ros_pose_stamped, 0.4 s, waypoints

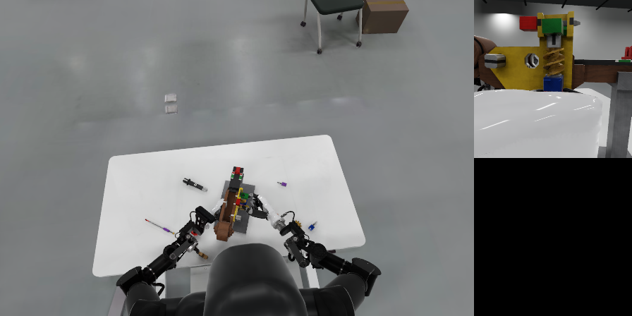R 391 -36 175, 14 97 19, 99 -15 1, 22, tips -57 133 184, -65 175 195, -55 135 143, -77 133 138, -98 136 136. L 397 -16 117, -7 -100 -2, 100 -7 0, 10, tips 23 140 188, 29 170 200, 30 137 150, 52 135 148, 72 138 148. Camera 2 -7 1229, 50 -1 -87, -6 -100 -2
right_pose: {position: {x: 0.3910, y: -0.0362, z: 0.1755}, orientation: {x: -0.480, y: -0.419, z: -0.585, w: 0.502}}
right_gripper: {position: 0.0225}
right_thumb: {thumb_x: -0.0573, thumb_y: 0.1332, thumb_z: 0.1839}
right_index: {index_x: -0.0648, index_y: 0.1746, index_z: 0.1952}
right_middle: {middle_x: -0.0549, middle_y: 0.1347, middle_z: 0.1432}
right_ring: {ring_x: -0.0772, ring_y: 0.1333, ring_z: 0.1377}
right_little: {little_x: -0.0977, little_y: 0.1364, little_z: 0.1356}
left_pose: {position: {x: 0.3968, y: -0.0163, z: 0.1173}, orientation: {x: 0.522, y: 0.486, z: -0.513, w: 0.477}}
left_gripper: {position: 0.0104}
left_thumb: {thumb_x: 0.0229, thumb_y: 0.1399, thumb_z: 0.1885}
left_index: {index_x: 0.0287, index_y: 0.1701, index_z: 0.2000}
left_middle: {middle_x: 0.0297, middle_y: 0.1369, middle_z: 0.1505}
left_ring: {ring_x: 0.0520, ring_y: 0.1346, ring_z: 0.1477}
left_little: {little_x: 0.0723, little_y: 0.1375, little_z: 0.1482}

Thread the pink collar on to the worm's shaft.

right_pose: {position: {x: 0.3911, y: -0.0363, z: 0.1755}, orientation: {x: -0.480, y: -0.418, z: -0.585, w: 0.502}}
right_gripper: {position: 0.0000}
left_pose: {position: {x: 0.3971, y: -0.0157, z: 0.1244}, orientation: {x: 0.521, y: 0.486, z: -0.513, w: 0.479}}
left_gripper: {position: 0.0000}
left_thumb: {thumb_x: 0.0230, thumb_y: 0.1393, thumb_z: 0.1889}
left_index: {index_x: 0.0286, index_y: 0.1697, index_z: 0.1999}
